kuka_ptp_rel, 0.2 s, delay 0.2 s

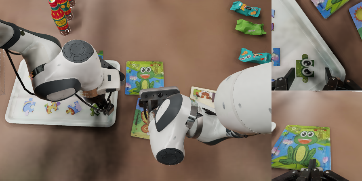R joints 64 33 -3 -124 -104 139 149, 393 -57 19, 78 9 -62, 11 -99 0, 0. L joints -18 21 -30 -136 22 152 -29, 323 143 35, -2 0 -100, -59 -81 1, 62. Camera 8 -14 861, 42 3 -91, 4 -100 -1

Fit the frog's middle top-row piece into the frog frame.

L: PTP_REL {A1 0.04, A2 -0.09, A3 -0.07, A4 -0.02, A5 -0.09, A6 -0.06, A7 0.06}
